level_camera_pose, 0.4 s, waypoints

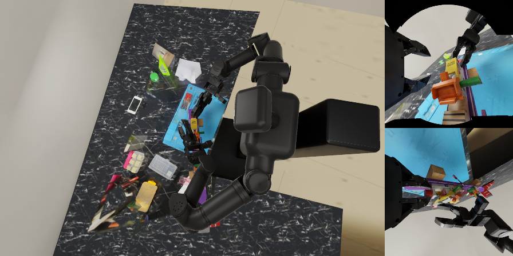R 10 1171 307, -54 34 -77, -49 -87 -5, 30. L -64 1114 241, -38 42 83, -31 79 -54, 65. Camera 1259, 0 98 19, 100 0 0
R502793327446534423451413495030 L484778310462542583469579446065

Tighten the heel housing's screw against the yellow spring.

R502793327446534423451413496023 L484778310462542583469579447065
